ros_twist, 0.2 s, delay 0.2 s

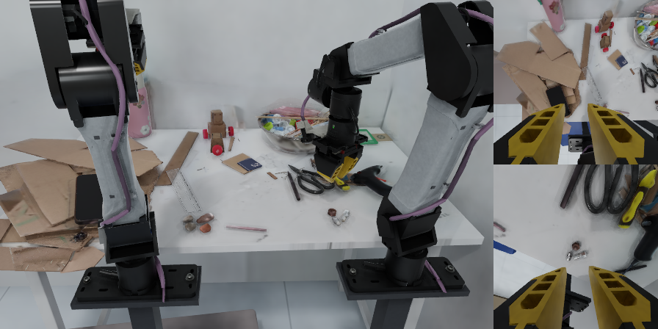R 211 -157 101, 1 1 -100, 58 -81 0, 29. L 282 274 316, 48 0 -88, -2 -100 -1, 30. Camera -477 65 509, 88 -4 -48, -4 -100 0

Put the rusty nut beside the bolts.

right_twist: {linear: {x: 0.002, y: 0.002, z: 0.004}, angular: {x: 0.00, y: 0.00, z: 0.00}}
right_gripper: {position: 0.030}
left_twist: {linear: {x: 0.000, y: 0.000, z: 0.000}, angular: {x: 0.00, y: 0.00, z: 0.00}}
left_gripper: {position: 0.030}
